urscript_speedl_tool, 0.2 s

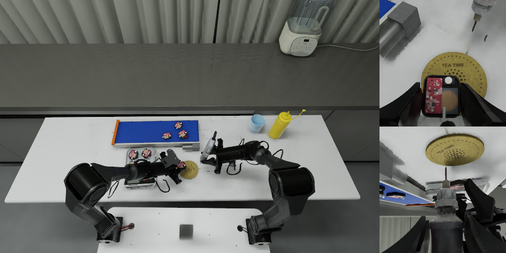R 62 814 397, -83 55 13, -16 -1 -99, 33. L -46 875 385, 59 70 40, 51 5 -86, 36. Camera 933, 0 82 57, 100 0 0

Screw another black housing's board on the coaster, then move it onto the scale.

speedl(in_tool([0.014, 0.002, -0.003, 0.03, 0.00, 0.02]), a=5) # right
rq_move(234) # right
speedl(in_tool([-0.043, -0.076, -0.107, 0.27, -0.02, -0.26]), a=5) # left
rq_move(191) # left
